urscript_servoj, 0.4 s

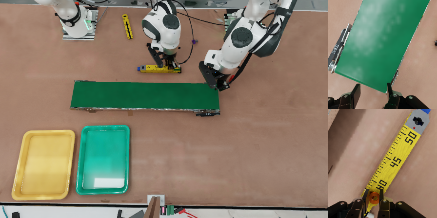R joints 80 34 -18 -107 14 139 115, 276 50 51, -1 -1 -100, -86 -50 1, 21. L joints -46 2 17 -134 -1 136 37, 440 274 163, 0 0 -100, -91 -41 0, 49. Camera 865 19 1036, -32 1 -95, -1 100 1
servoj([1.4018, 0.5950, -0.3074, -1.8644, 0.2515, 2.4198, 2.0003]) # right
rq_move(194) # right
servoj([-0.8051, 0.0306, 0.2946, -2.3395, -0.0192, 2.3746, 0.6437]) # left
rq_move(114) # left

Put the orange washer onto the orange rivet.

servoj([1.3871, 0.6151, -0.2939, -1.8519, 0.2544, 2.4428, 1.9948]) # right
rq_move(255) # right
rq_move(113) # left
